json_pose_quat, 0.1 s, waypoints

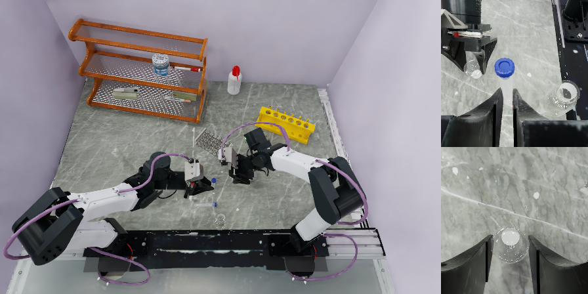R 244 -92 29, 4 64 -77, 100 -5 0, 38. L 161 -2 133, 6 -98 -19, -100 -6 0, 10. Camera -172 18 948, 51 -5 -86, -1 -100 6
{"right": {"position": [0.244, -0.092, 0.029], "rotation": [0.234, -0.683, -0.646, -0.248], "gripper": 0.038}, "left": {"position": [0.161, -0.002, 0.133], "rotation": [0.435, 0.563, -0.527, 0.464], "gripper": 0.010}}

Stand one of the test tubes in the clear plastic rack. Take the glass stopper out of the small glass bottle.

{"right": {"position": [0.242, -0.092, 0.029], "rotation": [0.232, -0.687, -0.642, -0.247], "gripper": 0.060}, "left": {"position": [0.160, 0.000, 0.131], "rotation": [0.436, 0.566, -0.527, 0.460], "gripper": 0.000}}
